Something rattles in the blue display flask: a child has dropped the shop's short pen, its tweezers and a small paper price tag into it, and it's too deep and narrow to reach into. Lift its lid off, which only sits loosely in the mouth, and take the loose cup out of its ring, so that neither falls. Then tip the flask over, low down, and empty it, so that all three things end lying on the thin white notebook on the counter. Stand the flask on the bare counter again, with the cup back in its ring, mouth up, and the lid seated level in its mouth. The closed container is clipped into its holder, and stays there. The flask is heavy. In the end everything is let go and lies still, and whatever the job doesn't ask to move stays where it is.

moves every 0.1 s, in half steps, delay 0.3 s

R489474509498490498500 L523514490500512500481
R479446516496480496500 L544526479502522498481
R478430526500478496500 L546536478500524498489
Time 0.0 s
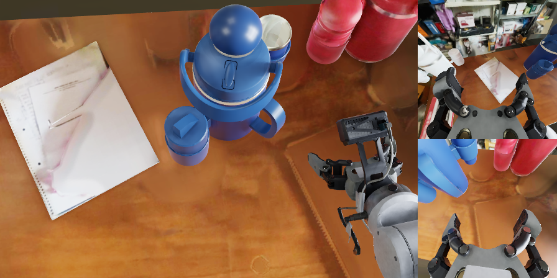C572 R558712318482561577598502522121e578703198 L412670310518526595598500481121e435699195

R478428526500476496493 L546536478500524498480
R478430524498476494493e547478586 L550536476500524498481e478490452
R482430527500478494495e558470585 L548536476500524498489e468488451
R484432527501476492500 L550540474498526500480
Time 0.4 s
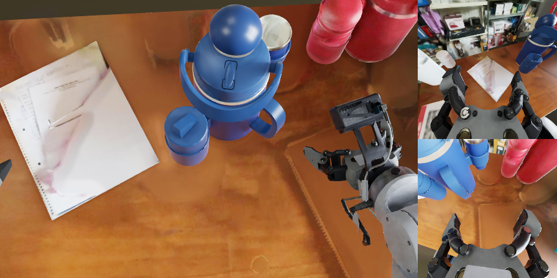C572 R554704320474563573594501533121e580703206 L419674307530524592595500469102e435699191

R482430527498476494500 L550538474500526498481
R480430527498478496500e552446582 L548534476500524498489e467484465
R478432526498478496500e578426580 L550536476500524498480e455480464
R486436529499478490500 L554542472498528500481
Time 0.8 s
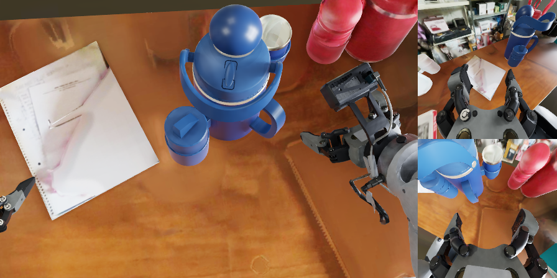C572 R548690324462567564586499551114e590696225 L431681302549523584587500450072e430697182

R486440529501480490500 L548538476498526498489
R475444532498478494500e533422567 L548534478500524498486
R469448536496474494500e521418568 L554536474500528498488e425464480
R477456534499480492500 L550536474500526500493e421460484
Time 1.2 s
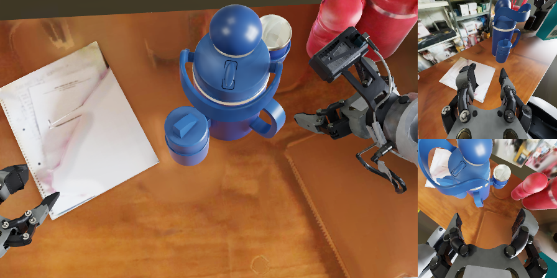C572 R543679328454569556577499564114e599686239 L440687297562521575577500436048e425694178

R469462538498480494500 L548540474498524500500
R453468540496474496500 L556540474498528498500
R455470537498478498500 L550536478500526500500e438466519
R453476538498480496500 L551530486500524500500
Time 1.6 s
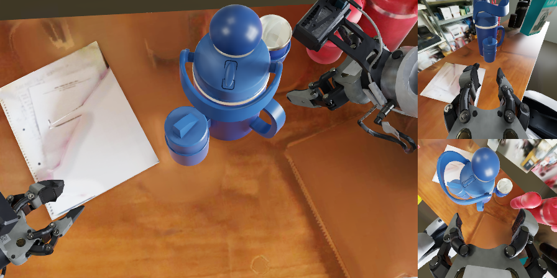C572 R537669334448572546565498576114e602672252 L451692293575519563564501423036e414689175

R445482542496476496500e462432549 L557528490500524500500
R445484542496478496500e458428547 L559524493502524500500e464482551
R450482546496480496500 L560522499502508498500e482492527
R442482546496476496500 L564524505502492498500
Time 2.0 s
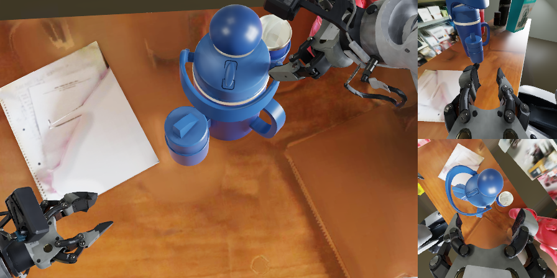C572 R527665342443575534549498587114e595660264 L463700288586518547548500412036e403684180

R441484541496476496500 L568518499500488494500
R462488521496488498500e460438519 L568514505500488494500e523516494
R484492505e502462504 L569514511502486494500e522516502
R506498504 L573512512502488494500
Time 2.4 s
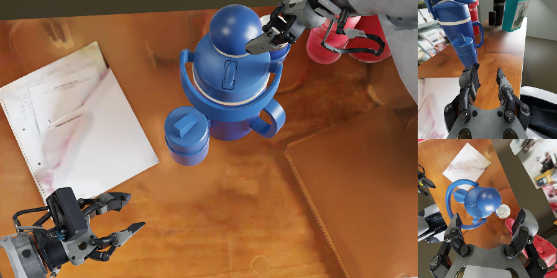C572 R518663351441577523535499594114e584648272 L473704289588517545545501411036e401683184

R510500505 L550504506500494496500
R504498502 L545502512502492496500
Re518480497 L556506522504486496500
Re522474498 L575510518502488494500
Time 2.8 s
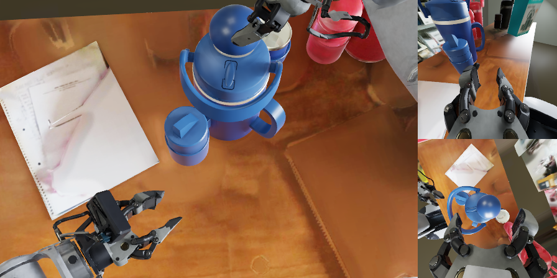C572 R512662353441578519530500596114e580639274 L486708291583513554555500416036e408688183

R510502503 L547504512500492496500
L542504521500492496500
L549508536502488498500
Re516476497 L558506533502490496500
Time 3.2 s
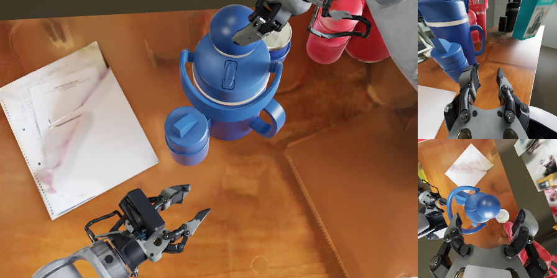C572 R513661353441578519530500595114e582636274 L499710295578510561561500421036e418693184

Re518472497 L551504542502492498500
R510502503 L544504550500492498500
L538500547500492498500
L524500526
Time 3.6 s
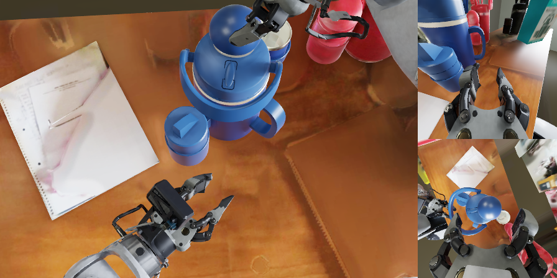C572 R512661353440578518530500595114e583635274 L508712301574509567567500426036e427697188

L518502522502496500500
Re510478497 L518504525
Re510478497 L520500524500496498500
R508500503 L514498521
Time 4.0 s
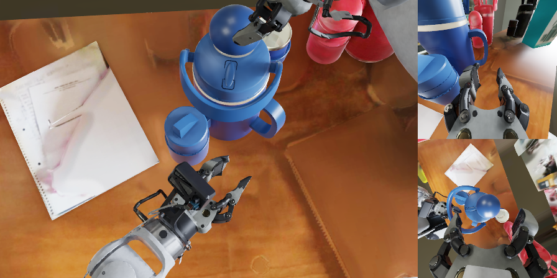C572 R513661353441578519530500595114e583634274 L514712308571508570570500429036e433699193

L515498515
L511498515502498500500
L509498513
L511500511500498498500
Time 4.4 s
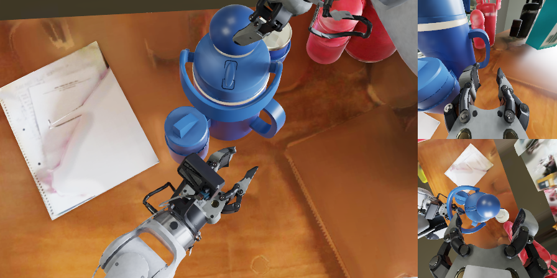C572 R513661353441578519530500595114e584631273 L517713313569508572572500431036e437699197

Re506484498 L511498513
Re506484498 L509498511
R504502502 L504498506
hold
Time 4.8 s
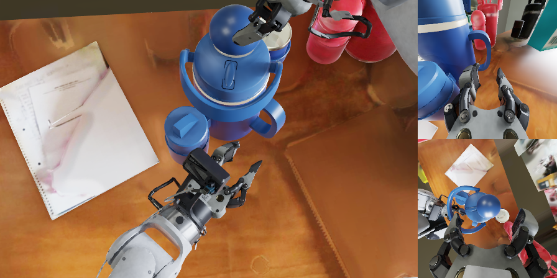C572 R513661353440578519530500595114e585630273 L519713315568507573573500432036e439699199

hold
hold
hold
hold
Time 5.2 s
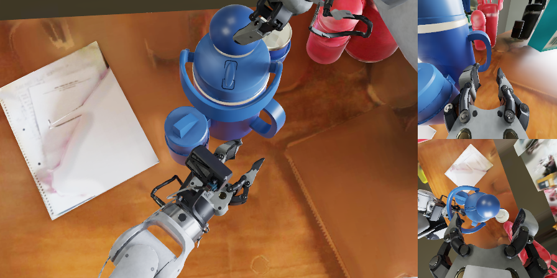C572 R513661353441578519530500595114e585629273 L520714316568507573573500432036e440699200

hold
hold
hold
R492528501500498500500
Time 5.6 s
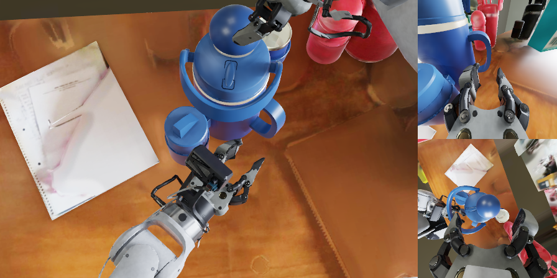C572 R513661353441578519530500595114e585629273 L520713316568507573573500432036e440699200

R486556503
R488562501498498500500
R488554497
R490546499
R492544497
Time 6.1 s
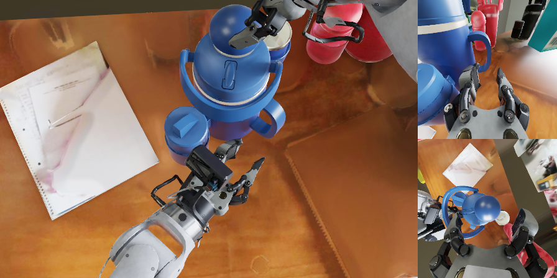C572 R512665354440578519530499595114e585630273 L520713316568507573573500432036e440699200

R494534498500498498500
R496528498
R496522498
R496520496
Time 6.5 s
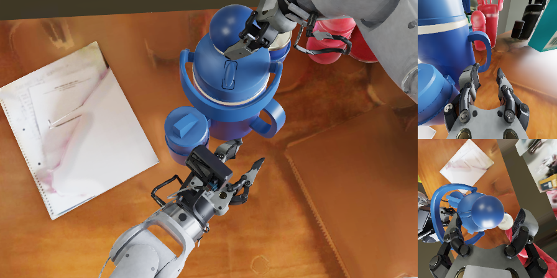C572 R510674354440577519529500596114e584634273 L520713316568507573573500432036e440699200

R496520498
R498520498
R500520498
R500516498
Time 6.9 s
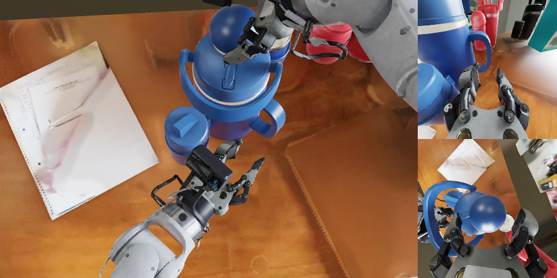C572 R510678354440578519528499596114e584636273 L520713316568507573573500432036e440699200

R500512498
R500506498
R500506498498500500460
R500504498498500500460
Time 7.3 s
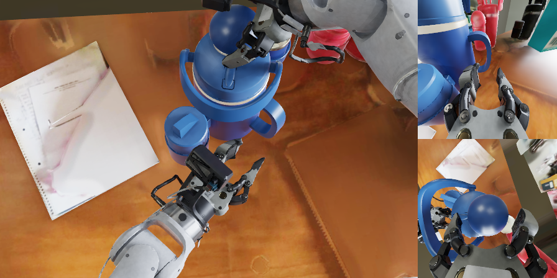C572 R510681354440578518528499596114e584637273 L520713316568507573573500432036e440699200

R500504498500500500460
R498502498500498500460
R498502498500498500460
R498502500500500500460
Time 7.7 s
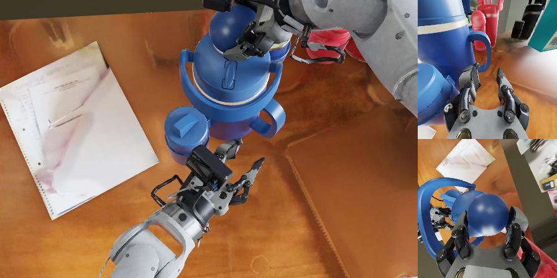C572 R510681354440578518528499596084e584637273 L520713316568507573573500432036e440699200

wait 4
R500490500
R500478500
R500468500
R498460502
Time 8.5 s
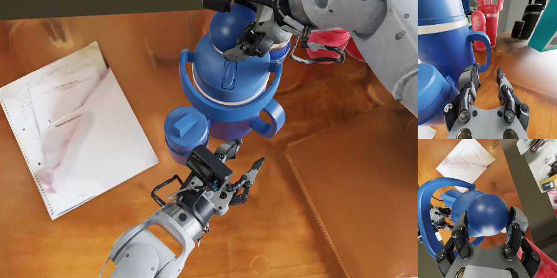C572 R510681354440578518528499596084e584637273 L520713316568507573573500432036e440699200

R498448504
R498438504
R520444502502504504490
R544454497502510504490
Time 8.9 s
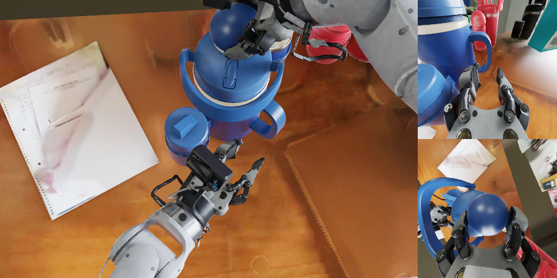C572 R510678354441579517528500596084e584636273 L520713316568507573573500432036e440699200

R569472495502514502490
R577482494504516502490
R571488492502514502490
R573492492502514502490
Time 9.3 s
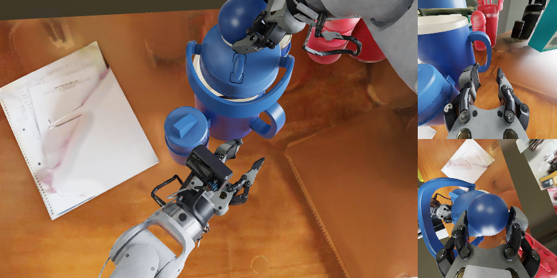C572 R515672352441579519531500595084e589634272 L520713316568507573573500432036e440699200

R575490490502514502490
R571490492502514502490
R571490492502514502490
R573490490502514502490
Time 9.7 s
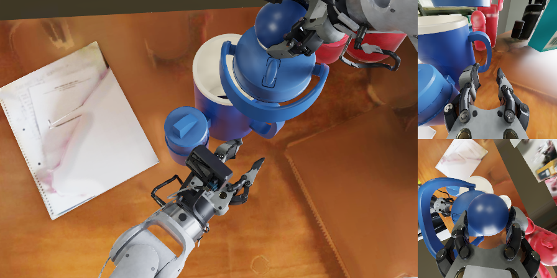C572 R529672350444579525540500591084e601635266 L520713316568507573573500432036e440699200

R569490491502514502490e543512465
R569490491502514502490e541512465
R573490490502514502490
R571490492502514502490
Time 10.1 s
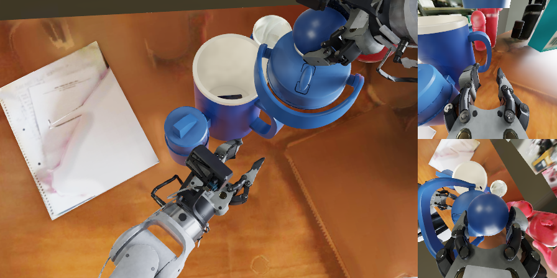C572 R542672347447579530549500587084e611636260 L520713316568507573573500432036e440699200

R571494492502516502490
R573496490502516502490
R565496493502514502490
R561506493502516502490
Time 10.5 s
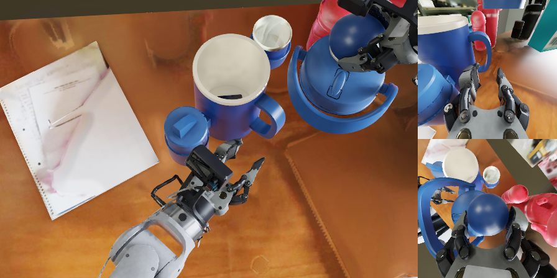C572 R554673345449579534555500583084e618637253 L520713316568507573573500432036e440699200

R561518491504518502490
R547514494502512502490
R539526495500510502490 L519500518500494500500
R536540497502512502490 L539502535500490500500
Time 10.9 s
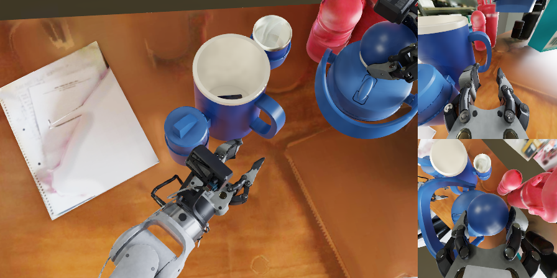C572 R566674343452579539563500577084e624638246 L520713316568507573573500432036e440699200

R533534495502510500490 L536498525
R522538496500508500490 L526498524500498500500
R516548501502510500490 L526504530500496502500
R516552497500510500490 L528500526
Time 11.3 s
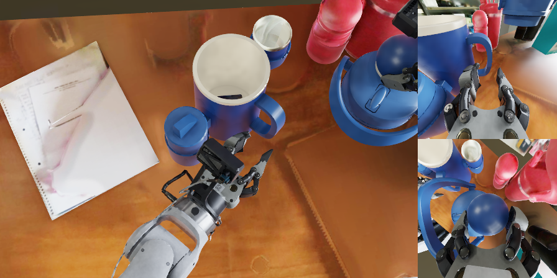C572 R575683341456578544570500571084e628640240 L524713320565507576576500435036e445699203

R514552497500510500490e503520486 L524500524
R514556501502512500490e503524488 L522502528
R510554499502510502490 L520500526
R510554497500508502490 L520500526
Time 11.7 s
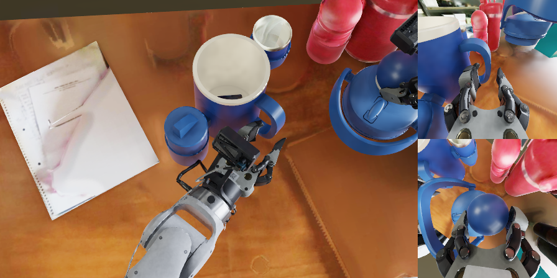C572 R578694341459579546575499567084e629642237 L529714326563508577577500437036e450698208

R514554499502510500490 L520502528
R514552501500510500490 L520500526
R508528501 L511500515
R508518505502504500490 L504500504
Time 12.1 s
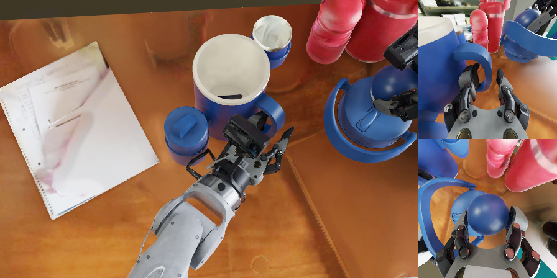C572 R579704340461578549578500562084e629646236 L533714330563508577577500437036e453697213

R506518506504506500490
R506522502
R504516502 Le487500507
R504510504502504502490 Le485500509
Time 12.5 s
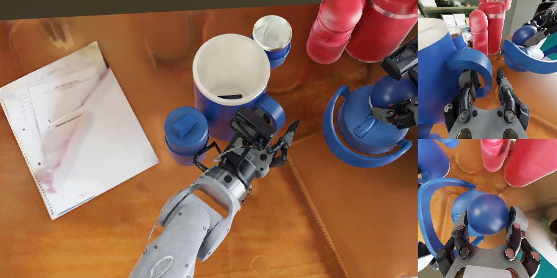C572 R581714340465578551581499558084e629648235 L536714333563508577577500437036e455696217

R502508506
R502506506
R504504506
R504504506502504500490
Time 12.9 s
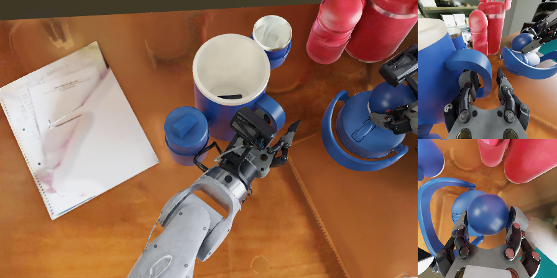C572 R582719339466578552583499556084e629649235 L536714333563508577577500437036e454696218

R504502504
R500496504 L498500502500498500464
R500492506 L498500502500498500464
R499490508 L500500500500500500479
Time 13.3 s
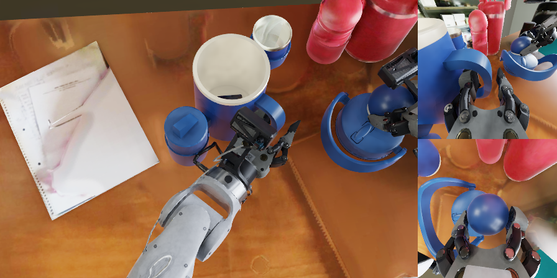C572 R582722339467579552584499555084e629650235 L536715333563508577577500437036e454696218

R499490508 L502502498500500498484
R502490506 L502502498500500498484
R502490506 L502502498500500500484
R502490506
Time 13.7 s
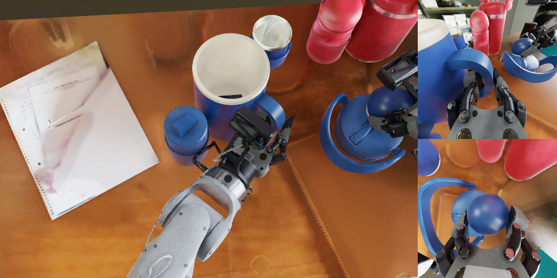C572 R582722339467579552584499555084e628650235 L535714334562507578578501437017e454696218

R502492506
R502494504
R502496502
hold
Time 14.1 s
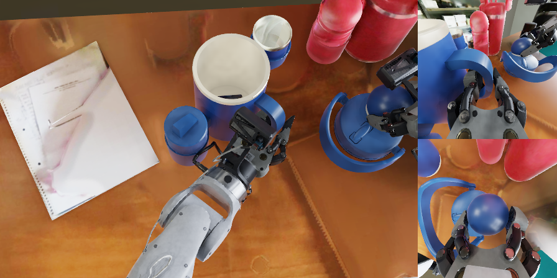C572 R582722340466578552584499555084e628650235 L535714334562507578578501437016e454696218

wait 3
R502516500
R502532498498500498490
R500540494
R492536493
R494520498
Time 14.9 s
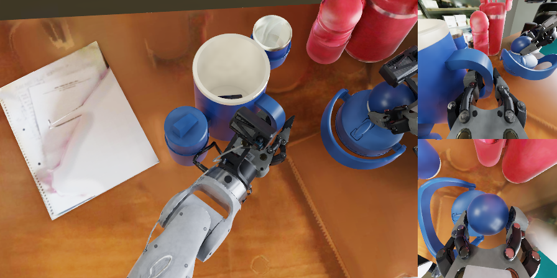C572 R582721341466577554584499554084e628650235 L535714334562507578578501437016e454696218

R496512496
R496508496498500500524
R496506496498500500524
R496506496498498500520
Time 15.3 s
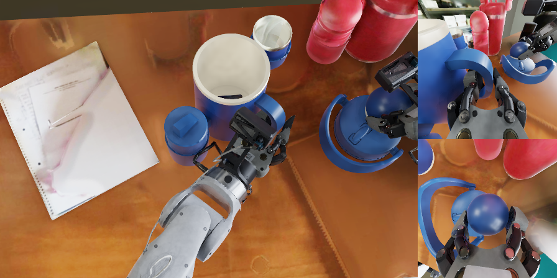C572 R583726340467578553584499554084e627651236 L535714334562507578578501437016e454696218

R496506496498498500505
R498506496
R500506498
R500504498
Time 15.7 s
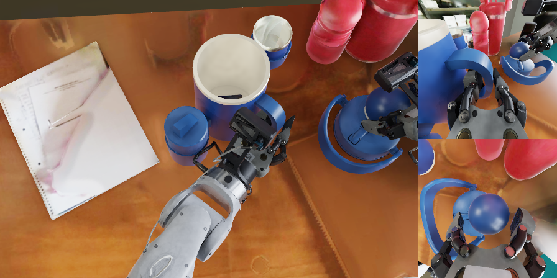C572 R582726340467578553584499555107e627651236 L535714334562507578578501437016e454696218

R502464494 L500476500
R507424490 L500450500
R510404499 L494442494502502498490
R510412501 L489442489506504498490
R504436498 L488442495508502499490e476502498
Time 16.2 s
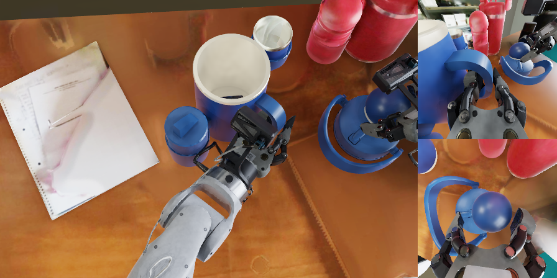C572 R582726339467580550583500555107e628651236 L536714333562508578578501437016e454696218

R490450495506492506500 L482450477510508499490
R479456490507484513500 L476464452512514501490
R489470493505488508500 L477470466510508499490
R481478492507484509500 L477472464508510499490
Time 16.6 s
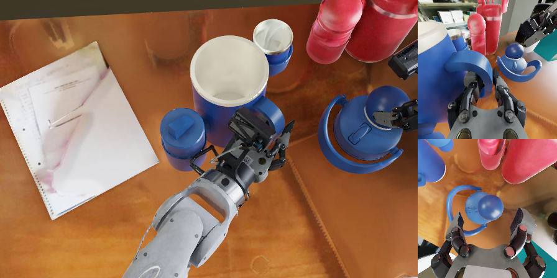C572 R582709338465579551583500556107e631646233 L534710329565511575575499434015e450697214

R461482485509476515500 L476468452510514499490
R475490488505484512500 L479468466510508499490
R477492488505484510500 L477470464510508499490
R465488485509476515500 L474466450512514499490
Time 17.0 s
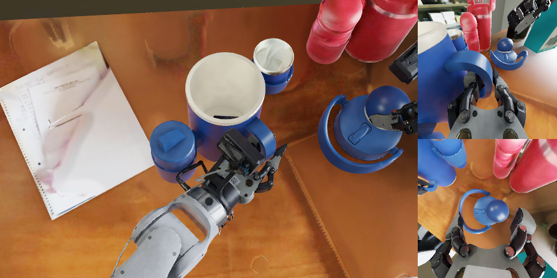C572 R576703335452573549574504567107e632645231 L530710318572511568569501427015e441698209

R475492490505484510500 L479466466510510497490
R473494490505484510500e496516502 L479470466510510499490
R457488483509474517500e494520506 L474468452512514499490
R469494488505482512500 L477468466510508497490
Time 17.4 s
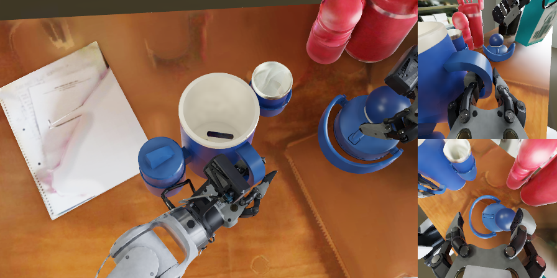C572 R569701332439565544563507577107e632645231 L526711307578512562562503422015e433698202

R471494490503484510495 L477472466508508499490
R459486485507476515495 L474468454510512499490
R469492490507482513500 L478468468510510497490
R469492490505482512500 L476472468510510497490
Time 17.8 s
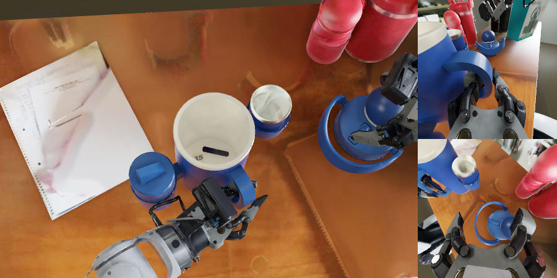C572 R562699329427558537550509586107e631648232 L522712297582512555555505417015e425697197

R459488483507476515500 L471470456510512499490e464484471
R467490491507482511500 L479472466508508499490e476488476
R465492489507480513500 L490470495508502497490
R455486482509474519500 L495466510508500495490
